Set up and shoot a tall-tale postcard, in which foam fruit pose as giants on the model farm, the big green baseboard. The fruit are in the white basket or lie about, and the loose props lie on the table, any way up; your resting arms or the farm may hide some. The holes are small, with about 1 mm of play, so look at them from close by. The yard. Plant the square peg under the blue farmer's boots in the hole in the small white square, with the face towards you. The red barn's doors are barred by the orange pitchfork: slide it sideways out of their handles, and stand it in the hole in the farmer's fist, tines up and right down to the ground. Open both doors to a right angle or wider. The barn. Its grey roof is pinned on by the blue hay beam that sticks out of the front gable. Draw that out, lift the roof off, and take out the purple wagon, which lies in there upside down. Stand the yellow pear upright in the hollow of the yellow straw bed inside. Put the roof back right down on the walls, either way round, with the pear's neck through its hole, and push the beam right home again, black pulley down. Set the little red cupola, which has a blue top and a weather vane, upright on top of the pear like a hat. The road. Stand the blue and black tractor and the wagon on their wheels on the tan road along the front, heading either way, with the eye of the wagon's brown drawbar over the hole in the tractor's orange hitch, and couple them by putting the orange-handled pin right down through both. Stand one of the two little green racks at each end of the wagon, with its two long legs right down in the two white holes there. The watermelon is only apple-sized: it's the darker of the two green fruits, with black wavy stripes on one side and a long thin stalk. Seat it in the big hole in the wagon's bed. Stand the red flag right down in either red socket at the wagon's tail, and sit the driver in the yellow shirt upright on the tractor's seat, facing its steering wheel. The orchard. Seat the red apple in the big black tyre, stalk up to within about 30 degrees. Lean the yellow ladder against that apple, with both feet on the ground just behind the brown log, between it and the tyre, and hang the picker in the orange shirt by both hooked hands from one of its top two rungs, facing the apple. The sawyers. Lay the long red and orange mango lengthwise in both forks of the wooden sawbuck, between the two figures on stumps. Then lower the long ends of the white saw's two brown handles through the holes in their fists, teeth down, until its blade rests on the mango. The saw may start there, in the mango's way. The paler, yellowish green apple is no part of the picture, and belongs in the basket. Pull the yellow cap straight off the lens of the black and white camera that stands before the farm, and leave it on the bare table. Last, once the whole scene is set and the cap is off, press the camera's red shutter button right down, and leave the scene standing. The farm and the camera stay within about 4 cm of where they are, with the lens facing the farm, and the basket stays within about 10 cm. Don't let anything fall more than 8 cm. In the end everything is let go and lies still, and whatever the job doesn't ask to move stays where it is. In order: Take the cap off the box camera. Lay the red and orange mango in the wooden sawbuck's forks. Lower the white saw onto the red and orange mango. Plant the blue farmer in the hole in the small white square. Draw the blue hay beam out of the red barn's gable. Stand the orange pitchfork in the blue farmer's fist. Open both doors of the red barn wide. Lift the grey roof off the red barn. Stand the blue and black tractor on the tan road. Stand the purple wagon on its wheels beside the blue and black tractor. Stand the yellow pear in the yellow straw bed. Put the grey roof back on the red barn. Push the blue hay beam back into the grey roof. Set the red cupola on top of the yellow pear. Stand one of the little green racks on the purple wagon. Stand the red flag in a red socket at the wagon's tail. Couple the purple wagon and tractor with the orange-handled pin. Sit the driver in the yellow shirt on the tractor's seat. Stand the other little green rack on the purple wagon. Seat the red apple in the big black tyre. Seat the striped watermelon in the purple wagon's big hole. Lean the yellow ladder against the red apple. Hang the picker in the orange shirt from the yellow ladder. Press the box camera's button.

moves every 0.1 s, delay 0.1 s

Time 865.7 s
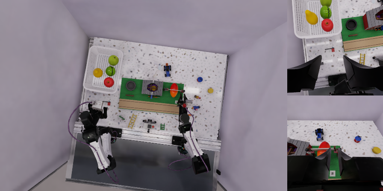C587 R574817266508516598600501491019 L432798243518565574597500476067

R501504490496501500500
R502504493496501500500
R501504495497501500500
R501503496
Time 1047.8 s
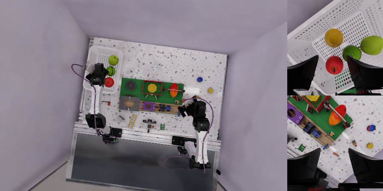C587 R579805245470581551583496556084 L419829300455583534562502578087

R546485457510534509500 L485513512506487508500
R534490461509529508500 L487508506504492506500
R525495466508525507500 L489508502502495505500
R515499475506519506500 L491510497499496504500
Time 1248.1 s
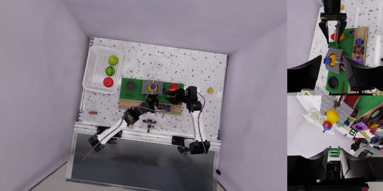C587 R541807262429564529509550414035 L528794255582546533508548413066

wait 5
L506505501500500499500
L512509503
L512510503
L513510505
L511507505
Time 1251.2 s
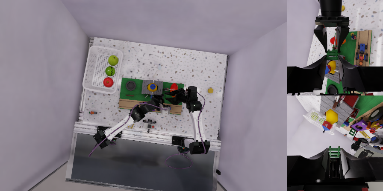C587 R541807262429564529509549413035 L537800259583545533509548413035

L500499500500500500491
L500499500500500500491
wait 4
R500500500500500500522
R500500500500500500522
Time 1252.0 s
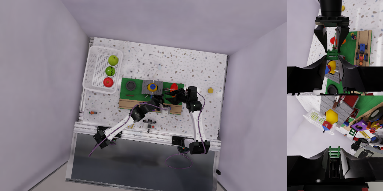C587 R541807262429564529509549413036 L537800259583545533509548413035

R500500500500500500519
L499503499
L498504499
L498504499
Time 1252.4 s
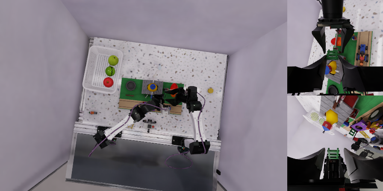C587 R541807262430565529509549413056 L538799259583544534509549413035

L499504499
R506491499 L499505499
R513482497502500500500 L499504499
R516479495 L499504499
R515476494503499501500 L499504499
R509476492504497501500 L499504499
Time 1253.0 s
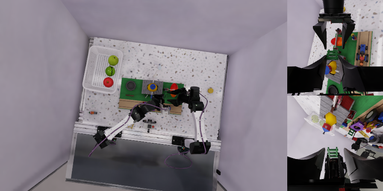C587 R546807261431566529507546411056 L538799259583544534509549413035

R504478492504496502500 L499504499
R503477493504496502500 L499504499
R504477493504497502500 L499504499
R504476494505497502500 L499504499
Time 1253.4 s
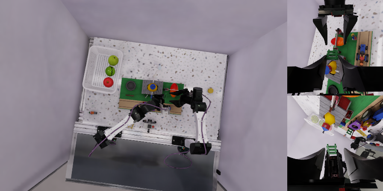C587 R549805259432567528508545411056 L538799259583544534509549413035

R503477495505497503500 L499504499
R500478496505497503500 L499504499
R498480498505497503500 L499504499
R496481499505497502500 L499503499
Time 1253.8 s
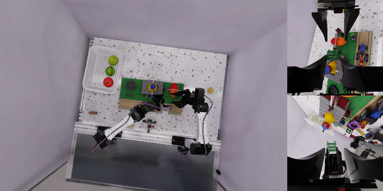C587 R551803258432568527507544410056 L538799259583545534509549413035

R496482500506497502500
R496482500506497502500
R496483500506497502500
R497484500505498502500
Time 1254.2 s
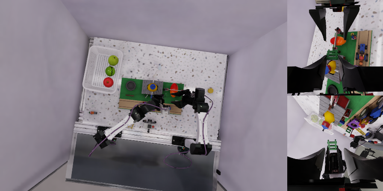C587 R551802258431567528508545411056 L537800259583545533509548413035

R497489500504498502500
R498495499
hold
hold
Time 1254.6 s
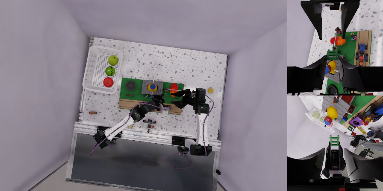C587 R550798258429564529509549413056 L537800259583545533509548413035

R500502501
R500502501
R500502501
R500502501
R501502501
R501502501
R501502501
R500502501
R507500497505498497500 L500507497496500506490
R513498493510496493500 L500514494491500511490
R525496485520493487500 L496523486483500522490
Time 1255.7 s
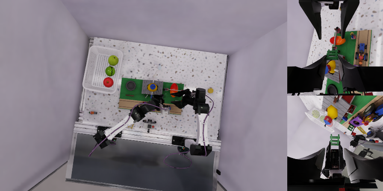C587 R550798258429564529510550414056 L537801258582548532507547412035

R535494478528490481500 L494526481478500529490
R542495471533488474500 L482529472475500536490
R544501467534486469500 L468534462473501541490
R544509467532485465500 L459543460474501540490
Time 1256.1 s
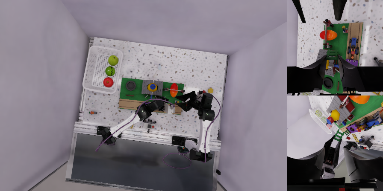C587 R560794253436564543524569432056 L538807254568570521497531405035

R544515467530485463500 L456547461477500537490
R545517468527484461500 L460544469482500529490
R545517469525485459500 L469536477487500522490
R545517470523484456500 L482526487492500512490
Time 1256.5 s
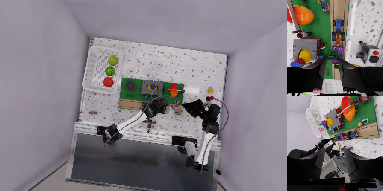C587 R573794243451566557554574461056 L529820244541591503490508401035

R545518469521485455500 L489523493495500507490
R545518469518485454500 L493522495497500505490
R546517470515486453500 L497518498498500503490
R542516474511487456500 L501510500
